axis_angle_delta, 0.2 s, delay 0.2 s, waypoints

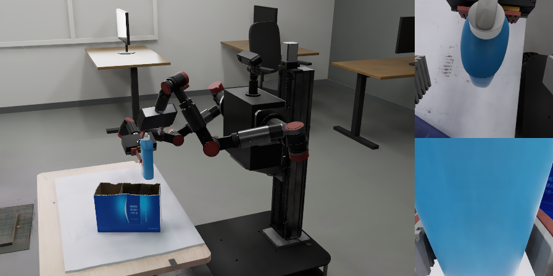R 538 -35 183, -3 95 -30, 100 3 0, 41. L 529 38 322, 8 -61 -79, -99 -15 1, 70. Base. Camera 955 1745 939, -35 -87 -34, -93 37 0

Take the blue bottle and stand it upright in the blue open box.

right position: 0.0 0.0 0.6; gripper: 0.0
left position: -0.2 -0.1 0.0
base: -0.1 0.0 0.0
